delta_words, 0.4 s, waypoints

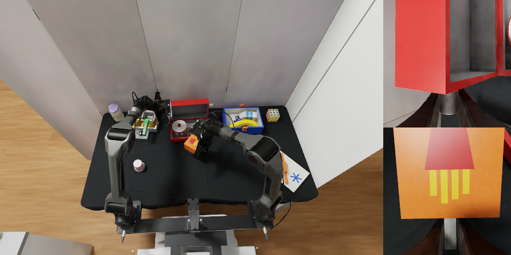R 36 930 489, -10 99 6, 57 1 82, 10. L -176 918 745, 34 80 50, 7 50 -86, 16. Camera 1042, -2 83 55, 100 3 0

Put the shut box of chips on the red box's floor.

R right 8 up 15 away 84 tipaway 3 cw 32 close 10 L tipaway 0 close 16
